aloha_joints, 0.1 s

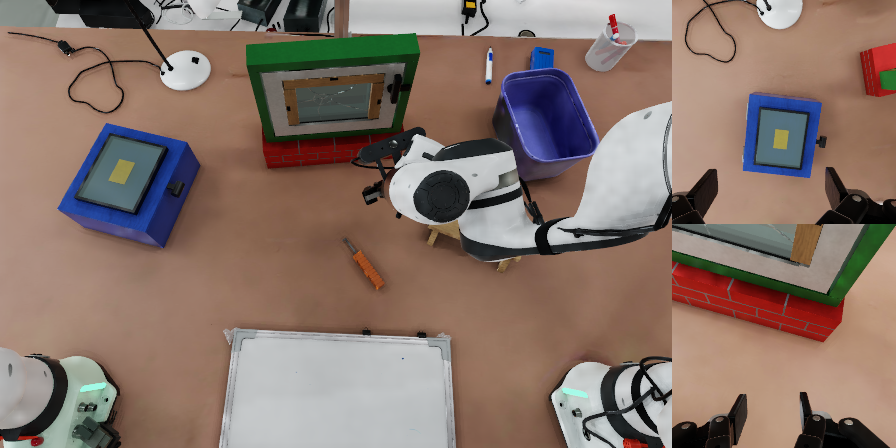R joints 30 13 16 -132 -69 157 84, 419 -110 142, 52 8 -85, 36 -92 14, 49. L joints 1 -3 -9 -94 1 90 -1, 535 466 477, -1 0 -100, -11 -99 1, 89. Camera 0 2 927, 38 0 -93, 1 -100 1
[0.023, -0.060, -0.157, -1.640, 0.011, 1.573, -0.018, 1.00, 0.531, 0.230, 0.288, -2.309, -1.197, 2.736, 1.467, 0.55]

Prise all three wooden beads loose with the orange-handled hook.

[0.023, -0.060, -0.157, -1.640, 0.011, 1.573, -0.018, 1.00, 0.558, 0.238, 0.293, -2.344, -1.271, 2.786, 1.546, 0.55]
